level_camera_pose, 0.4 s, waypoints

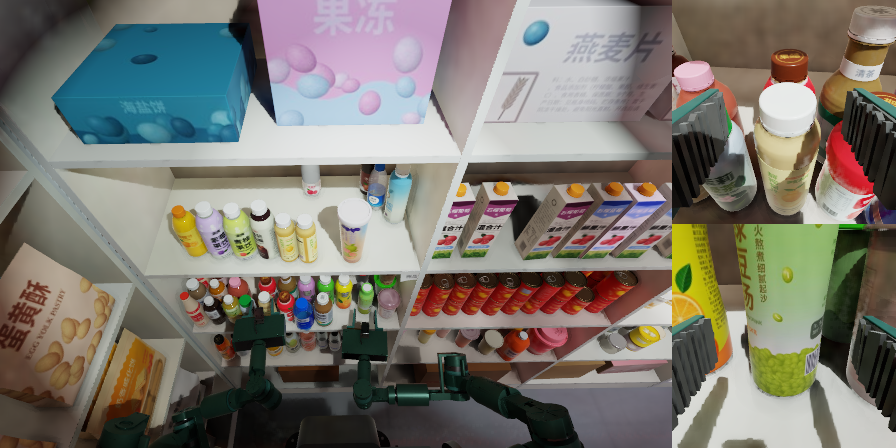R 102 1194 534, 7 14 99, 100 -1 -7, 66. L -247 1071 514, -12 34 93, 99 0 13, 57. Camera 1257, 0 78 62, 100 0 0
R525798384507514599600499493066 L438768379488534593599500513057

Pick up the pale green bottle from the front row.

R526800396507514599600499493066 L432768371474534590596501527057
